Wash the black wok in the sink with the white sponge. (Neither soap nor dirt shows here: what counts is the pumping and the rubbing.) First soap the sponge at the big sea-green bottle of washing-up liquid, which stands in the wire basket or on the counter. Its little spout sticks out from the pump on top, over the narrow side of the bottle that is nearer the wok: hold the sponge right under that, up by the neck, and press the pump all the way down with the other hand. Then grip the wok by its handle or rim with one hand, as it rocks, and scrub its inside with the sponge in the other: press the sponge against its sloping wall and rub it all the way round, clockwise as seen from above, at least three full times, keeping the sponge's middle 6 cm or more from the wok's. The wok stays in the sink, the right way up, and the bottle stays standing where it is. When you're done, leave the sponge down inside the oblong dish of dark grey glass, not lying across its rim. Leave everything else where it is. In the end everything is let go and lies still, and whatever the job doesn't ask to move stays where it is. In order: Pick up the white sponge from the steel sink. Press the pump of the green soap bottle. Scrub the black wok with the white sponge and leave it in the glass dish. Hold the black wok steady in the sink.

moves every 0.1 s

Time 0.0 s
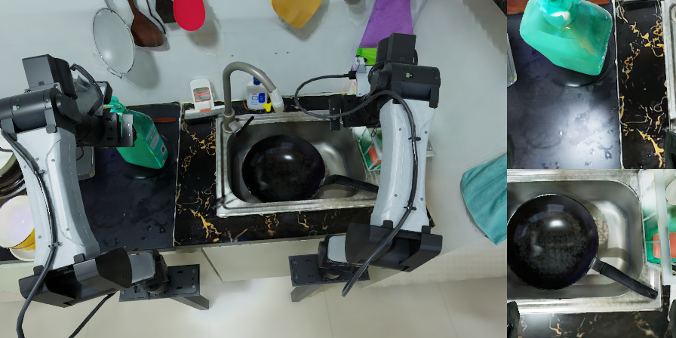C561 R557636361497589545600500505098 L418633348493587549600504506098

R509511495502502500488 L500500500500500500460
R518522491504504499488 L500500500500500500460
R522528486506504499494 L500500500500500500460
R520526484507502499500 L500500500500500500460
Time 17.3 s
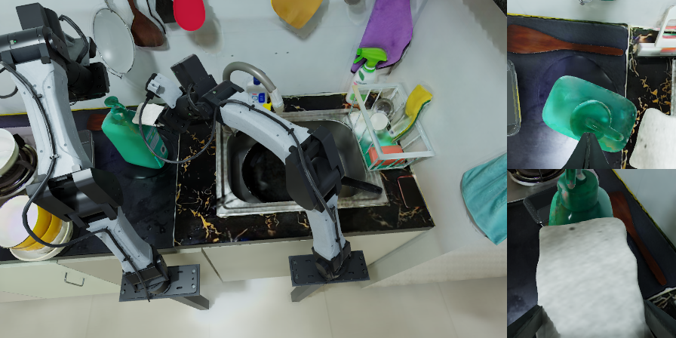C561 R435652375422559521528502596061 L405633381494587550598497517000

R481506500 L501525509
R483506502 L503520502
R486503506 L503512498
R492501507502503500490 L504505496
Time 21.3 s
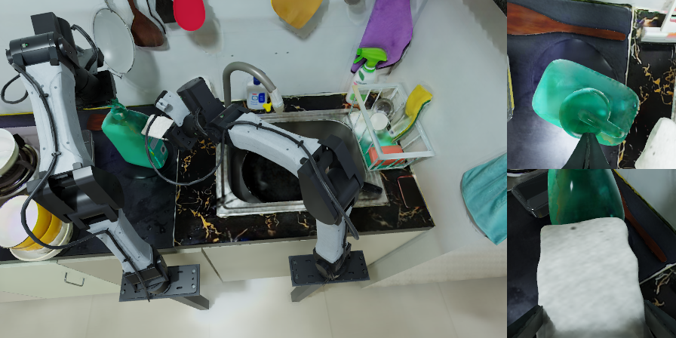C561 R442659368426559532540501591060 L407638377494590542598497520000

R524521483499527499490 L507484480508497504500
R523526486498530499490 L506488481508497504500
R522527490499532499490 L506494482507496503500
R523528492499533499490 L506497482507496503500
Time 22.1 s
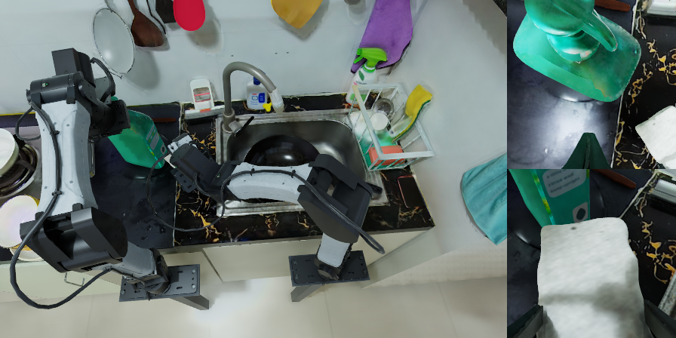C561 R450679355451562561578500563060 L414646363490590542597499525000

R515531500501524500490 L504499490507497503500
R514538497500523498490 L504500489506497503500
R513544496500521497490 L504499488507496503500
R512542499501519499490 L504500489507496503500
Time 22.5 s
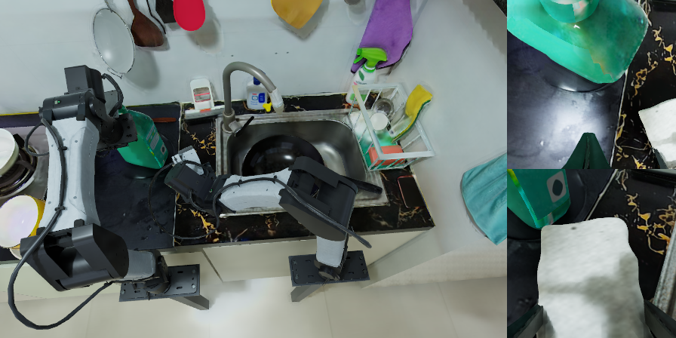C561 R452690353463563568587499549060 L416653357488591541596500527000

R512543499501518499490 L504503488506496503500
R512531501501514499490 L501496494507497503500
R510528502501510500490 L501495496507497502500
R507524504502507501490 L501494497507497502500
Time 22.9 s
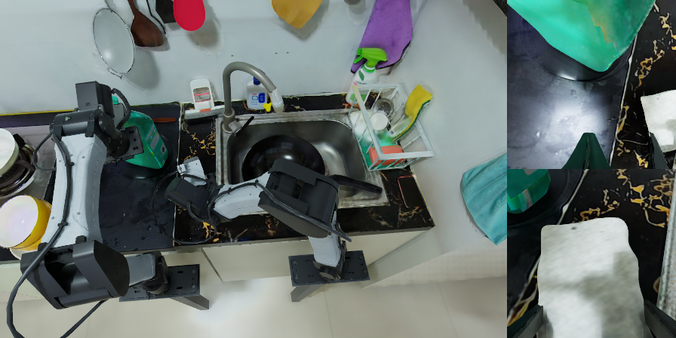C561 R454699352469562572592500540060 L418658353486591539596501530000

R507529503501505498490 L502495496507497502500
R508529502501504496490 L501493499507497503500
R507522502501503497490 L500493500507497503500
R506516502501503498490 L499493501507498502500
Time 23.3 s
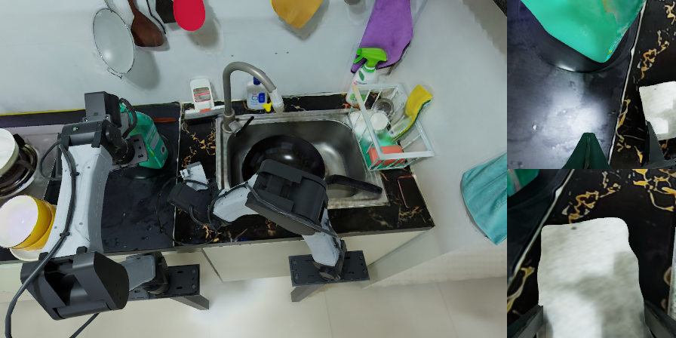C561 R454706352470563572592500539060 L420661349485591539595502531000

R506512502501503498490 L499492501507498502500
R506512502501503497490 L499490502507498502500
R507512502501503497490 L500490502508498502500
R506512502501503498490 L500490503508498502500
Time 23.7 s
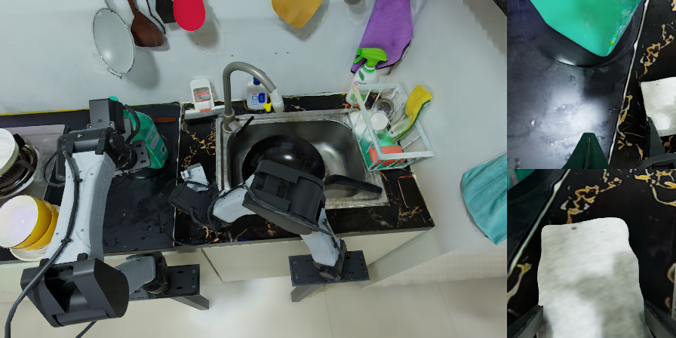C561 R454708352470563572592500539060 L421664347484591538595503532000

R506512502501503498490 L499490503507498502500
R507511502501503497490 L498488505507499502500
R507509501501503497490 L497486507507499502500
R506507502501503498490 L498484508508500501500
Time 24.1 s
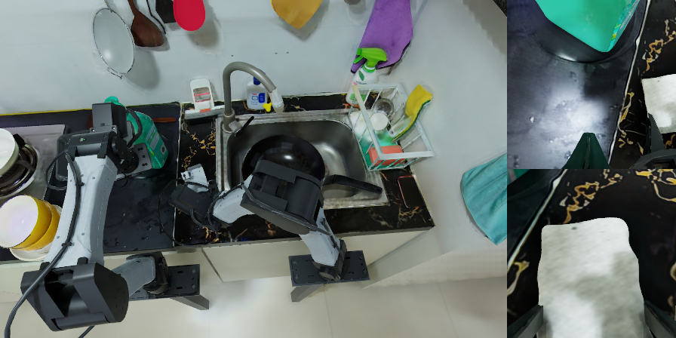C561 R454709352470563572592500539060 L421665346483591538594503533000

R506507502501503498490 L498484508508500501500
R506507502501503498490 L498484508508500501500
R506507502501503498490 L498485508507500501500
R505505501501503498490 L498487506506500501500
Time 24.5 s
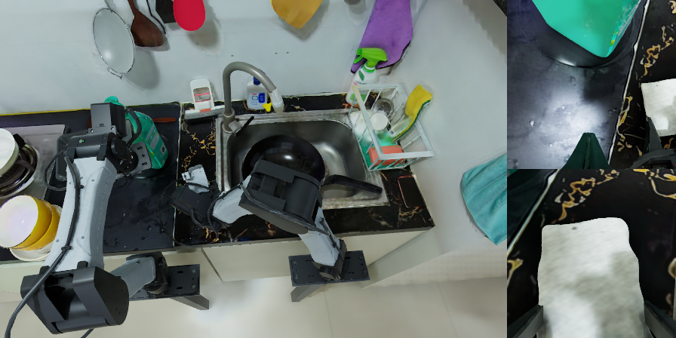C561 R455710353472563573593499537060 L421663347483590541594503533000

R504503501 L498489506504500501500
R502501500 L498490505503500501500
R501502500 L499492504
L499493503
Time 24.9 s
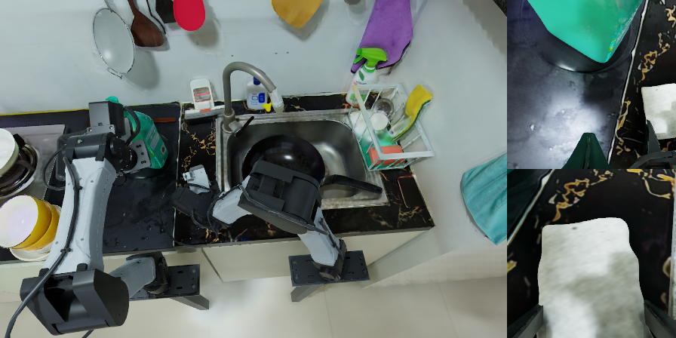C561 R455710353473562574594498535060 L421662348483589543594502533000

L499496502
L499497501
hold
hold
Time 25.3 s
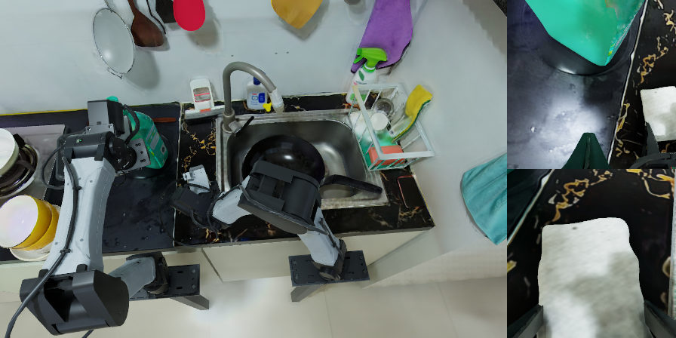C561 R455710353473562574594498535060 L420661348482588544594502534000

hold
hold
R500501500500499499519 L500501500500500500540
R500501500500499499519 L500501500500500500540
R500501499499499499516 L500501500500500500540
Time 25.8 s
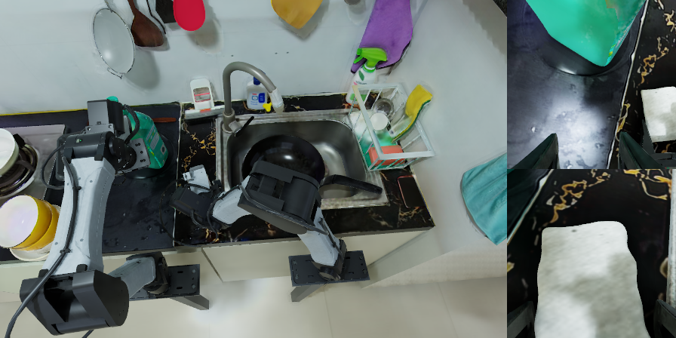C561 R456710353474561574594498535077 L420661348482588544594502534044

R499502499 L500501500500500500540
R499501499 L500501500500500500537
R498501499 L500501500500500500518
R498501499
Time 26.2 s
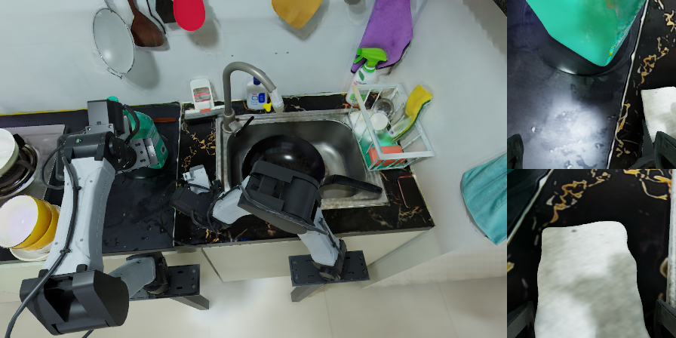C561 R456710353474561574594498535077 L420661348482588544594502534086

R498500499
hold
hold
R499485497
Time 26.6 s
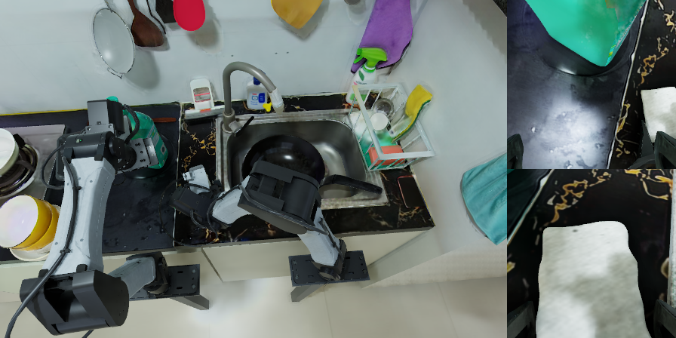C561 R456710353474562574594497535077 L420661348482588544594502534086

R501471494
R501468494
R505460499502501505500
R511454504502502507500
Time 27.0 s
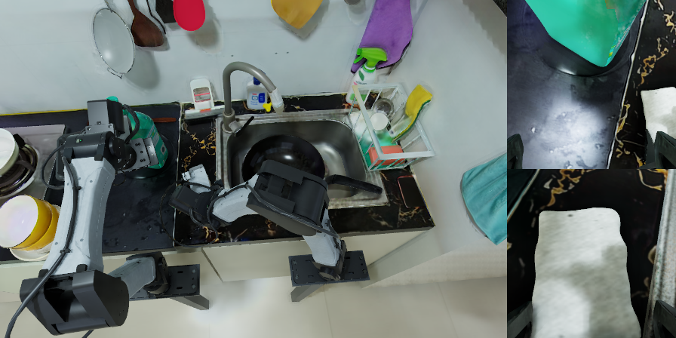C561 R458707350476568570592493538077 L420661348482588544594502534086

R523454511502503507500
R534462515501504505500
R543477519500505502500 L503505500
R544486518499504501500 L506508500
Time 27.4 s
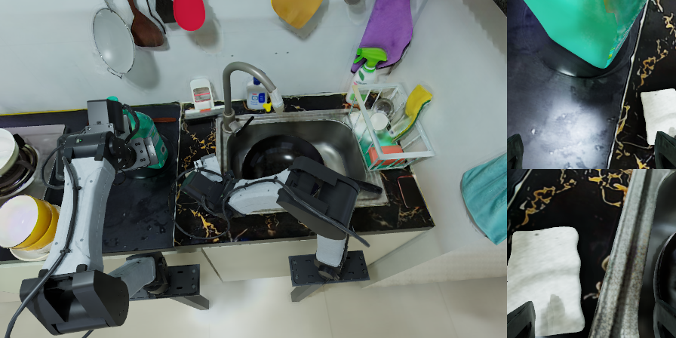C561 R468700354477570568593496536077 L421660349482588545594502533086

R544489517499503501500 L509512500499499499500
R530488512 L508511498
R529489512501502502500 L509512498
R533492514500502501500 L511514499
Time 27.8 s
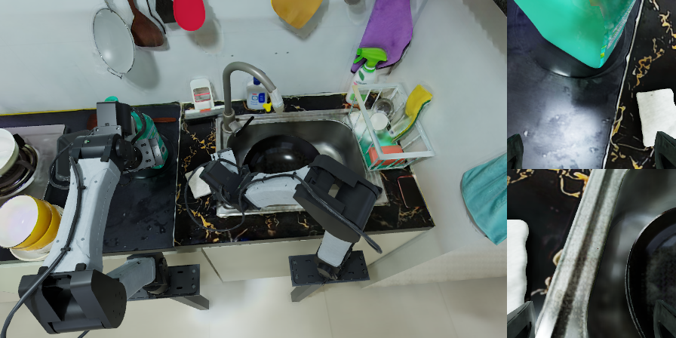C561 R480701358480574565594496535077 L423663350482588545594502533086

R541493517500503501500 L513517499498498500500
R528490514502502502500 L509513498498497500500
R526492513502501502500 L508514498498496500500
R530493515501501502500 L509517499499496500500
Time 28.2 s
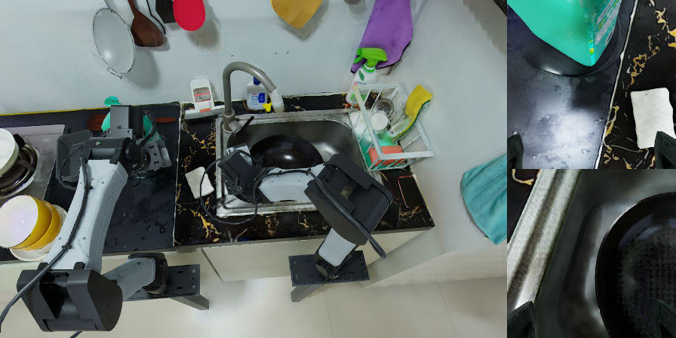C561 R490703361482577561594495533077 L427666350482587545594502534086

R539495518501503501500 L513520499498497499500
R527492514502502502500 L509517498497497499500
R525493513502501502500 L509517499497497500500
R529494515502501501500 L511519499498497500500
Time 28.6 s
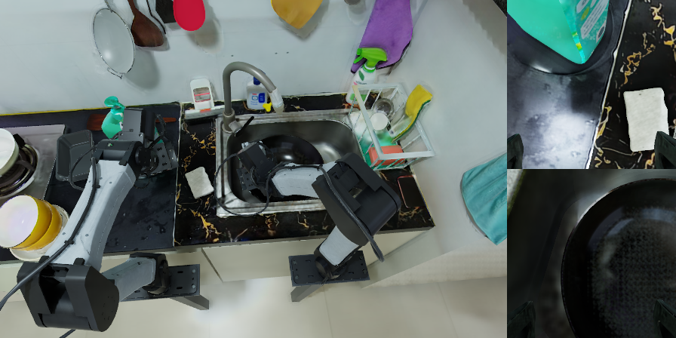C561 R501706365485580558595496531077 L431670351482587545594502535086

R537496519502502501500 L514522499498497500500
R526493514503501501500 L509518497497497500500
R525494514503500501500 L508518498497496500500
R529496515502500500500 L510519499498496500500
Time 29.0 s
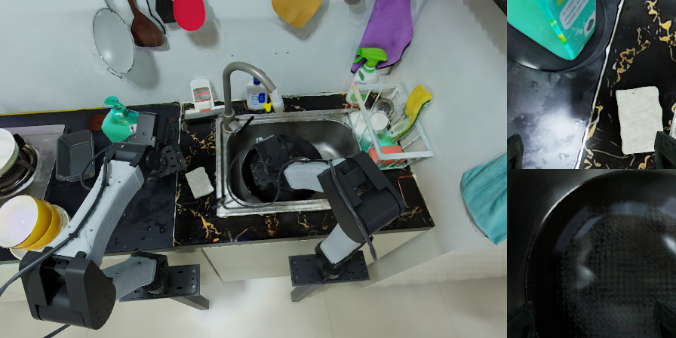C561 R511708370486582555595496530077 L434674352481587545593501536086

R538499518501501499500 L513522499498497500500
R527499513 L509518497497497500500
R526502512501500499500 L508518497497496501500
R530504514500500498500 L511519498498497501500
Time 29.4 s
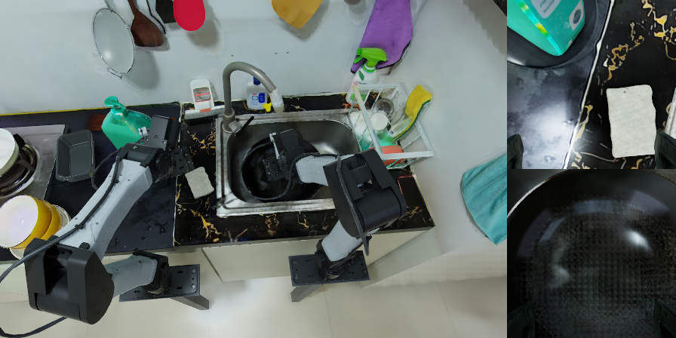C561 R521710373488584553596496529077 L439678353481587545593501537086

R538506518500502498500 L513523498497497501500
R526500516 L508519497497497501500
R524497520503500499500 L508518497498496501500
R528495525504500499500 L510519498498496501500
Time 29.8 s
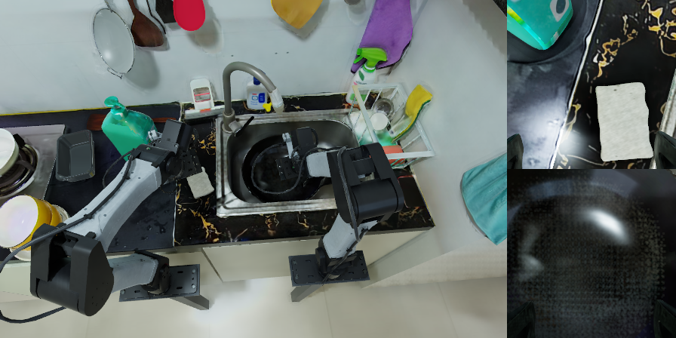C561 R532714375490587548596496527077 L443682354481587545593501538086

R536498528503501498500 L512522498498496501500
R525495522503500498500 L507519497497497501500
R525495522503500497500 L507518496498497501500
R530497523502500497500 L510519498498497501500
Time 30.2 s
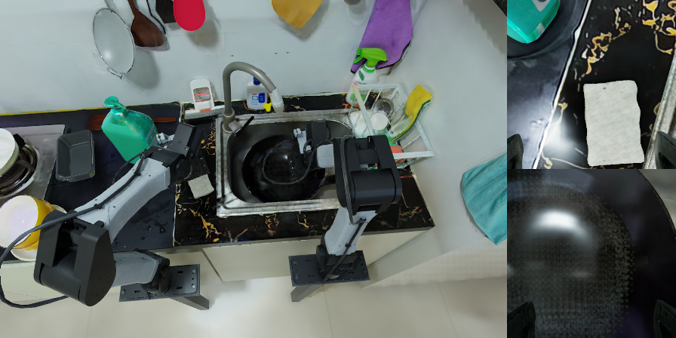C561 R541717380491589546596496527077 L447686355480587545592501539086

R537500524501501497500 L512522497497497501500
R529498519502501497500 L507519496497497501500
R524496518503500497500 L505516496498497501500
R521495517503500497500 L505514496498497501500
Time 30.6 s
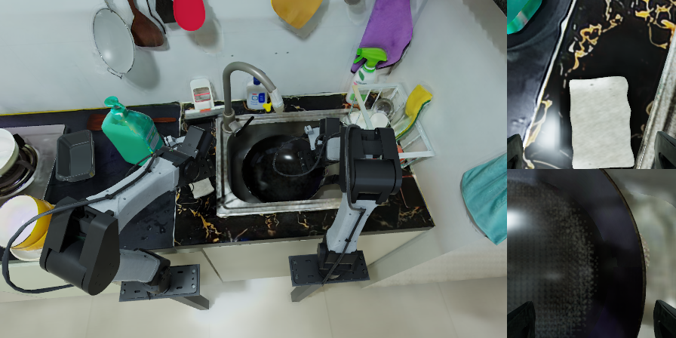C561 R550720384493590543596495526077 L450690356480588544592501540086

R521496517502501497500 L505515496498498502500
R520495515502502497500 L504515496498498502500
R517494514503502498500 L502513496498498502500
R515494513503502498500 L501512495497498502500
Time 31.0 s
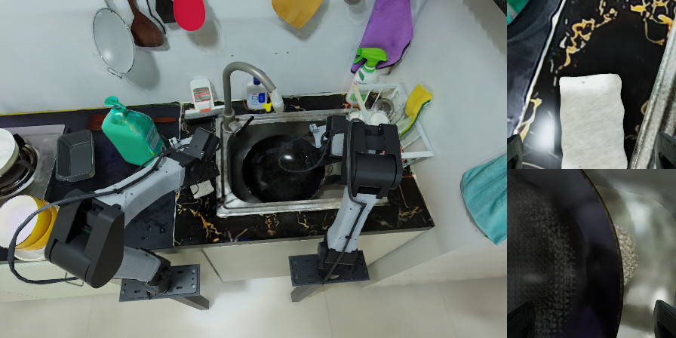C561 R555721386494591541596495526077 L452693356479588544591501541086

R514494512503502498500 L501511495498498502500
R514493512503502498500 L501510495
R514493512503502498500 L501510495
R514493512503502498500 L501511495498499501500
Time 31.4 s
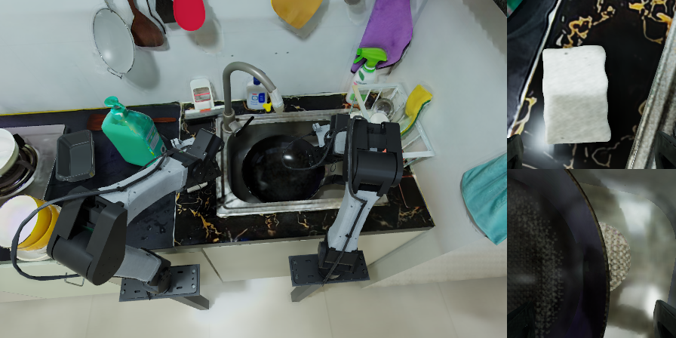C561 R557722388494591541596495526077 L454694356479587544591501542086

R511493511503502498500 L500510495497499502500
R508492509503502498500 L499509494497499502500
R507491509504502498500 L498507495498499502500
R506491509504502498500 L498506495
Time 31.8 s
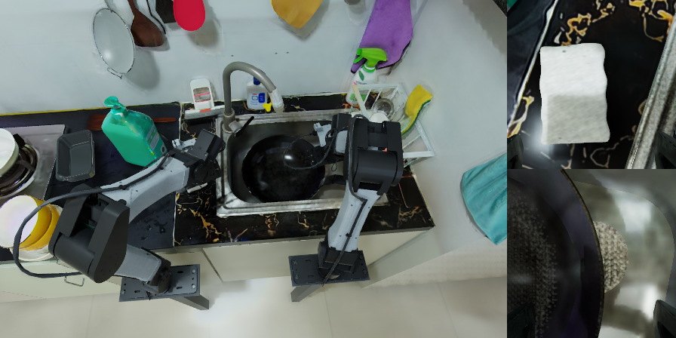C561 R558722388494591540596495527077 L454694356479588544591501542086

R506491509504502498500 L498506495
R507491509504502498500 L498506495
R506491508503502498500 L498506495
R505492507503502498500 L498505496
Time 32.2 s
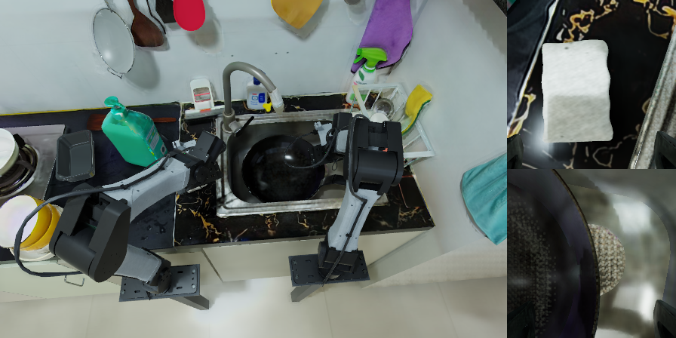C561 R559722389494591541596494526077 L454695355478588543591502542086

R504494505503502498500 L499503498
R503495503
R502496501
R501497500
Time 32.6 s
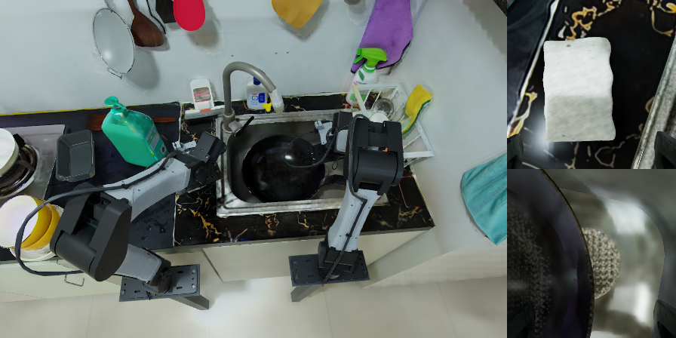C561 R559721390496590542596493526077 L453696355477588542590503543086

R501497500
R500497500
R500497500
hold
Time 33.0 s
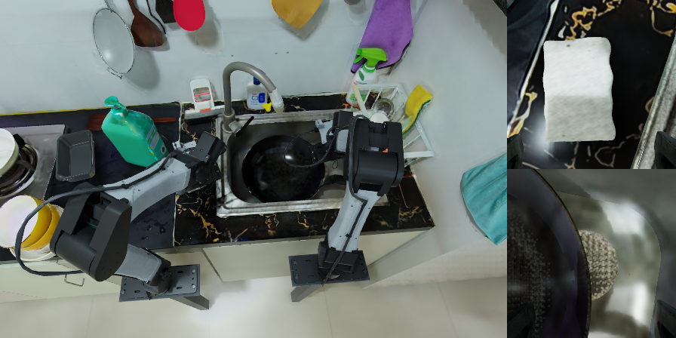C561 R560720390496590544597492525077 L453696355477588542590503543086

hold
R499502498
R499502498
R499502498
R500502497
R500502498 L493509507499499500500
R500502498 L487517513499498499500
L484521515
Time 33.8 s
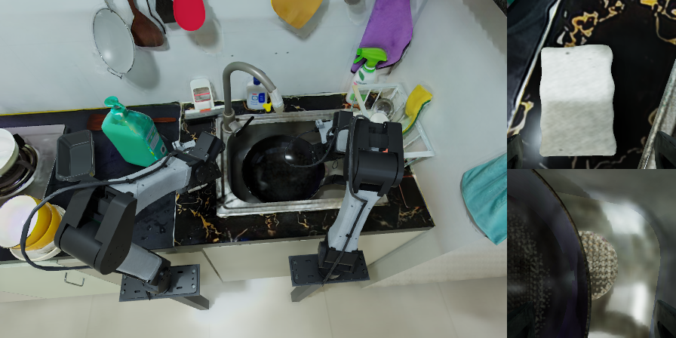C561 R560720390496590544597492525077 L451699358476587542589503545086

L487516508498499500500
L493515504
L497515504
L496515503
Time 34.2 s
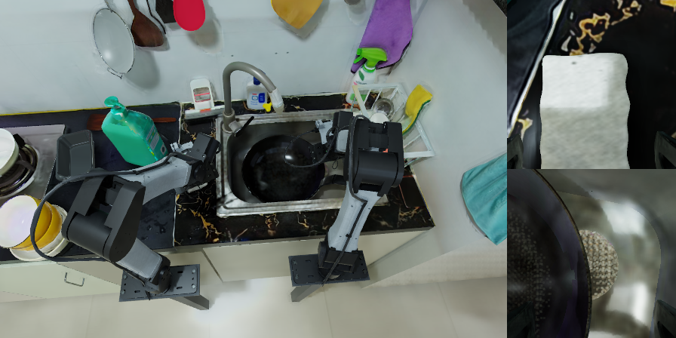C561 R560720390496590543597492525077 L449704360475587542589504545086

L497513502
L498510501
L499510501
L499510501
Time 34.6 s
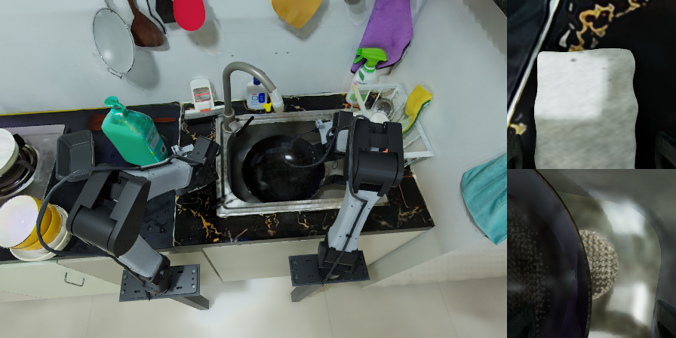C561 R560720390496590543597492525077 L449708360475588541589504545086

L499510501
L499509501
L499506501
L499504501
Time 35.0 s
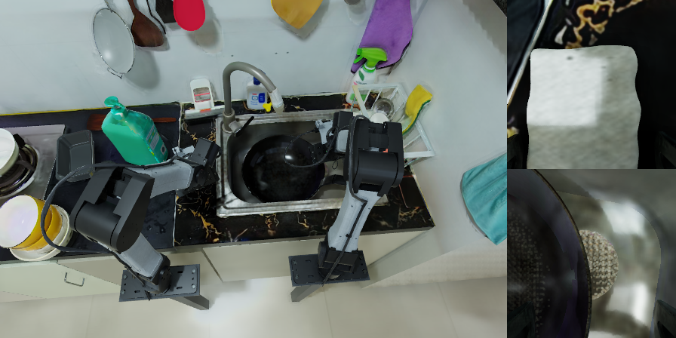C561 R560720390496590543597492525077 L449710360475587542589504545086

L498503500
L498503500
L498503500
L498503500
L499503499
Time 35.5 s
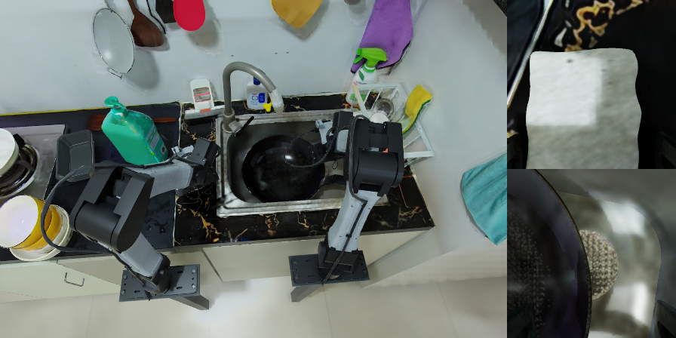C561 R560720390496590543597492525077 L449710360476588542589503545086

L499503498
L499503498
L499503498
L499503498
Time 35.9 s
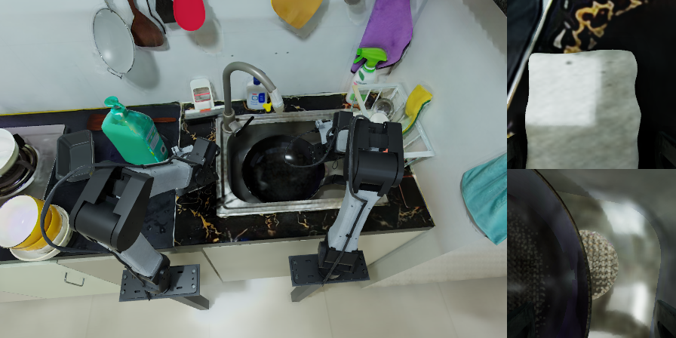C561 R560720390496590543597492525077 L449710361477588542589502545086

L499503497
L499502497
R500500500499500500460 L500502497499500500460
R499500499499500500460 L499502497499500500460
R500500500500500500475 L500502497499500500460
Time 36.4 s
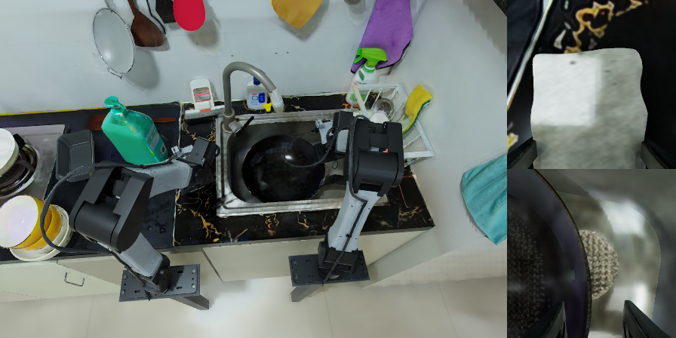C561 R560720390496590543597492525037 L449710361477588542589502545059

R499500500500500500494 L500502497499500500460
L500502498499500500460
L500502498499500500460
L500502498
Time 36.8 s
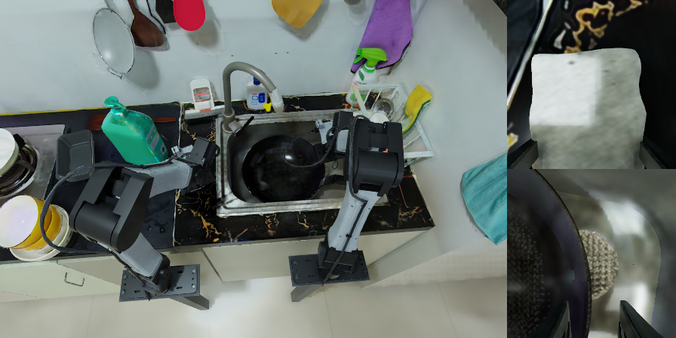C561 R560720390496590543597492525033 L449710361477588542589502545058

L500502498
L500488498
L499474498
L513466504501505500490
L530460518507510498490
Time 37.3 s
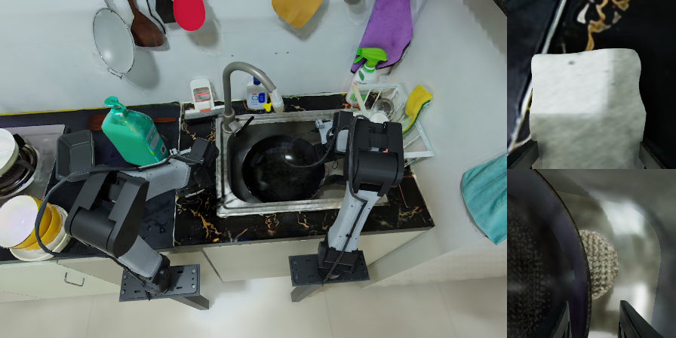C561 R560720390496590543597492525033 L448709355475590534590509543058

L542456529511513497490
L550458532513516497490
L552464532512517497490
L549471528511516498490
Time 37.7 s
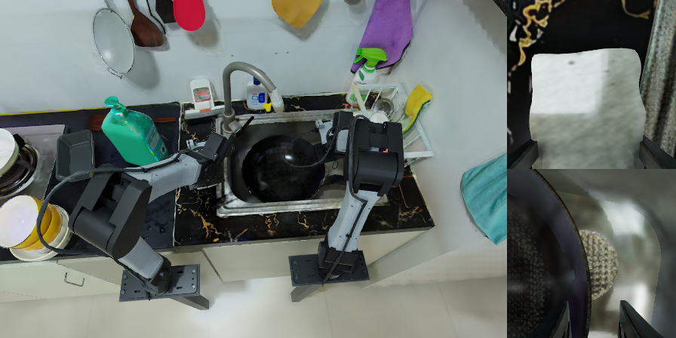C561 R560720390496590543597492525033 L460703360482589541596507527058

L550477528510517498490
L553480529511518498490
L551480529511517497490
L551482528510517497490
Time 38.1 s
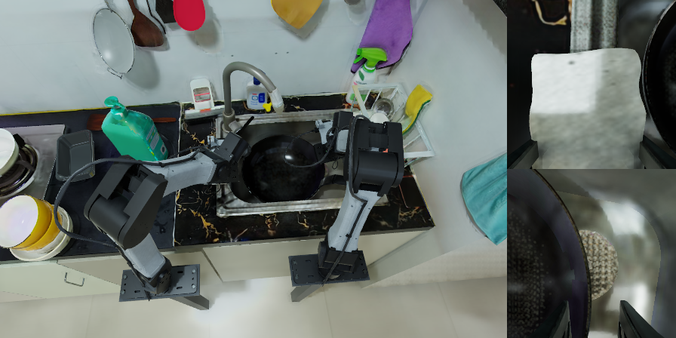C561 R560720390496590543597492525033 L472704364489588546599507510058

L552484529510518497490
L550484528510517497490
L550487527510518497490
L552489529510519497490
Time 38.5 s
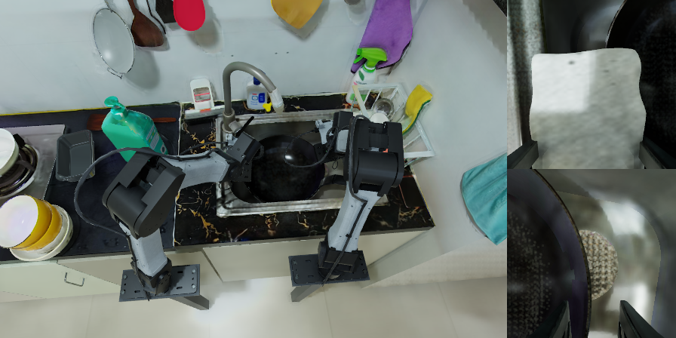C561 R560720390496590543597492525033 L484708369497586550600507493058

L550489528510518497490
L549492527510519497490
L550493529510520497490
L548492528509519497490
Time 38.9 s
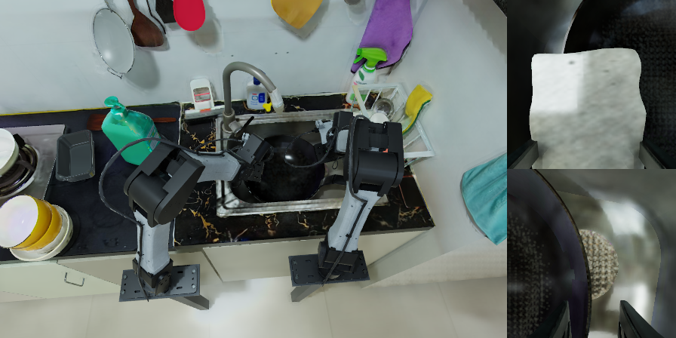C561 R560720390496590543597492525033 L494714374506585553597508476058

L549494528509519497490
L551494529510520496490
L549493528510519496490
L549495528509520496490
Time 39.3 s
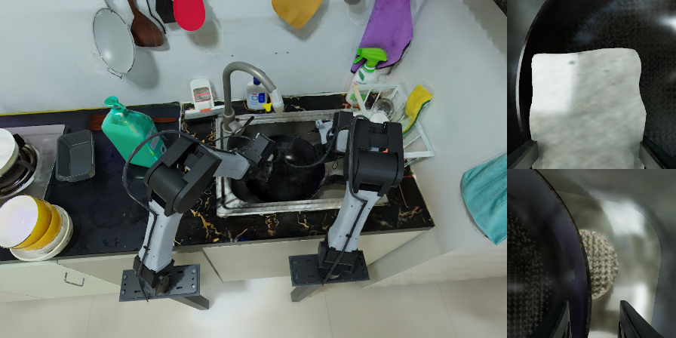C561 R560720390496590543597492525033 L503721379515583553591510460058

L550494529510520496490
L549493528510519496490
L539487522508514496490
L536484521508512495490
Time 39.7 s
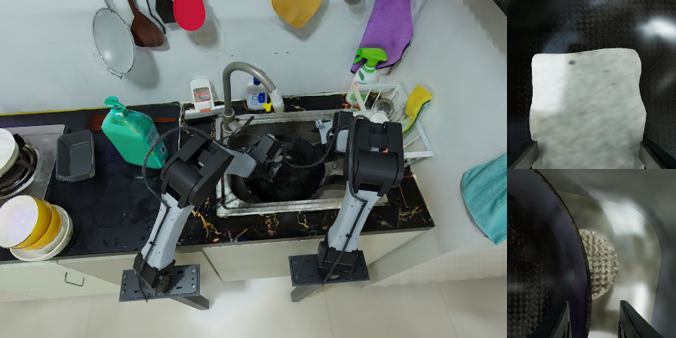C561 R560720390496590543597492525033 L511727383522583551583511446058

L536481522509511494490
L536482523509510494490
L533483520508509495490
L531481520508508495490
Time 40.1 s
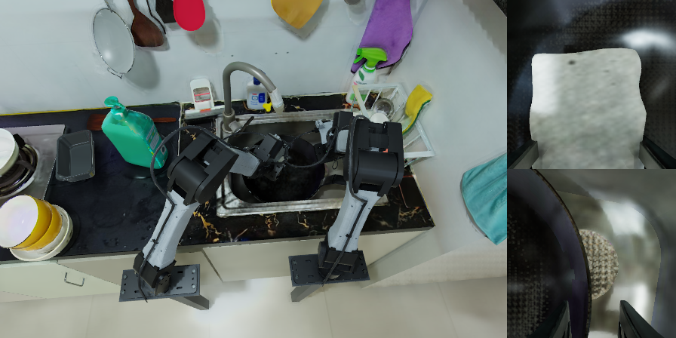C561 R560720390496590543597492525033 L515730386527582550578512439058

L530479520508507494490
L529478520508506494490
L529479519508506494490
L528479519508505494490
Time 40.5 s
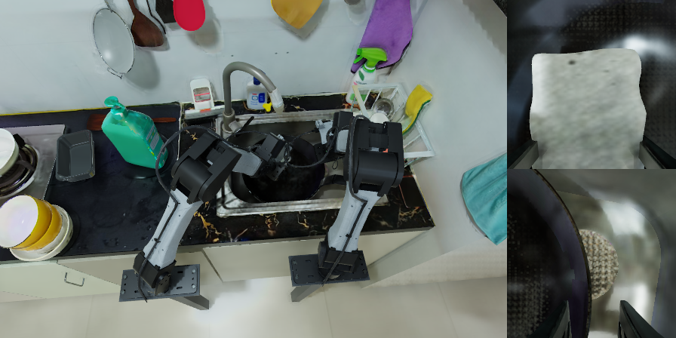C561 R560720390496590543597492524033 L517732387529582550575512435058

L526478518507504494490
L524476517507503494490
L523474517507502494490
L522474516507502494490
